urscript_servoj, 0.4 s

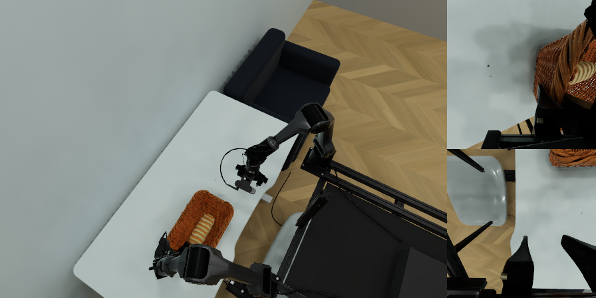R joints 48 109 -63 1 49 -44, 215 -53 140, -2 -2 -100, 100 3 -2, 64. L joints 23 124 -61 -29 44 45, 305 350 59, -1 -38 -92, 0 -92 38, 13. Camera 70 439 1280, 25 -43 -86, -86 -50 0
servoj([0.8404, 1.9069, -1.0967, 0.0249, 0.8507, -0.7732]) # right
rq_move(91) # right
servoj([0.4028, 2.1708, -1.0576, -0.5019, 0.7686, 0.7893]) # left
rq_move(221) # left

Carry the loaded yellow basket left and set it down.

rq_move(92) # right
servoj([0.4016, 2.1713, -1.0494, -0.5031, 0.7664, 0.7860]) # left
rq_move(255) # left
